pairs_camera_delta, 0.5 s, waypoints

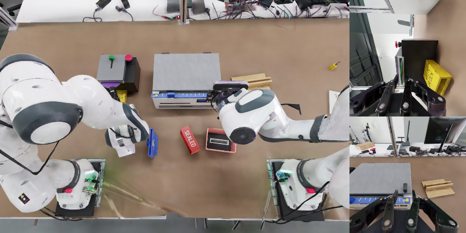R 204 -121 803, 3 -51 86, 100 1 -3, 44. L -322 -135 929, -29 -90 31, 2 32 95, 23. Camera 938, -2 -32 -95

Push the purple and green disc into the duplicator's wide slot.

R: position x=+0 y=+0 z=+0 rotation rx=+0.0 ry=-0.2 rz=+0.1 grip=+1 | L: position x=-22 y=+11 z=-9 rotation rx=-0.3 ry=-0.5 rz=-1.7 grip=-1
